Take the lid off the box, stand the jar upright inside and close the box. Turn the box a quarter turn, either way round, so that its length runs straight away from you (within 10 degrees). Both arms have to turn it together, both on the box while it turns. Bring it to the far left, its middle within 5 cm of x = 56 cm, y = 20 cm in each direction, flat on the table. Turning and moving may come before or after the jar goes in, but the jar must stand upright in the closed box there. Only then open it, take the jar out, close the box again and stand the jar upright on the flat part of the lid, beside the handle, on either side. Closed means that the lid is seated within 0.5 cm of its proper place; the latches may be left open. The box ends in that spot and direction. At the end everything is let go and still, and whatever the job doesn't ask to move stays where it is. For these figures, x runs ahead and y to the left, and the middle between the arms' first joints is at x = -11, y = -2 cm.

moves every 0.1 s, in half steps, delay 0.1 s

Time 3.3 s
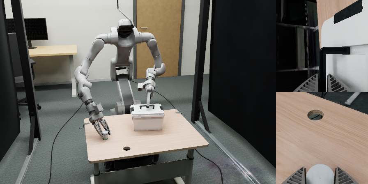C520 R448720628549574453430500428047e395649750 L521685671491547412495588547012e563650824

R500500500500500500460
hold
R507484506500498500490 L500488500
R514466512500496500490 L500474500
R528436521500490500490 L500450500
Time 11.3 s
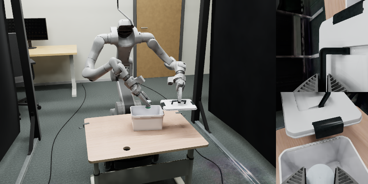C520 R525683681566574486478501402047e412647738 L578673668489553416494584554012e585632826

R496502493
R497500495
hold
hold
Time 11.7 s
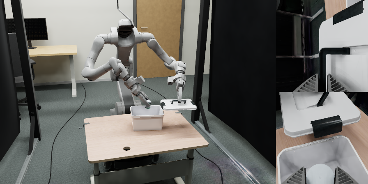C520 R525684681566574485478500403047e412646737 L578673668489552416494584553012e585631826

hold
R507516496
R514534493
R523562491
R529580491
R535594492
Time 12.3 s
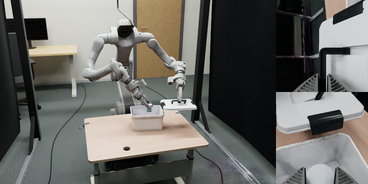C520 R528692679566574485478500403047e413648739 L578673668489552416494584553012e585631826

R537596491
R528580495
R519562497
R511548499
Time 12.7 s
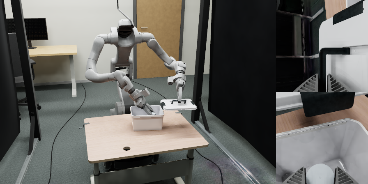C520 R534708678566574485478500403047e416650742 L578673668489552416494584553012e585631826

R506542500
R504536501
R502534500
R500522500500500500517
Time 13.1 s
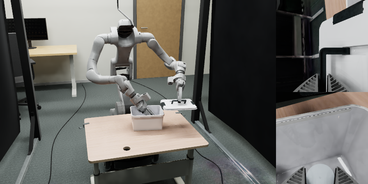C520 R535716677566574485478500403047e418651744 L578673668489552416494584553012e585631826

R500512502500500500517
R500506502500500500516
R498504501500500500505
R498504501
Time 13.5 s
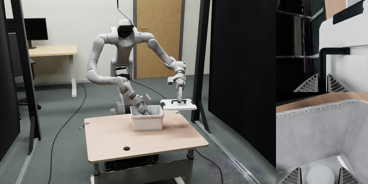C520 R536718677566573485478500403062e418651745 L578673668489552416494584553012e585631826

R498504501
hold
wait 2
R487488503 L500500500500498498490
R476474504500502502500
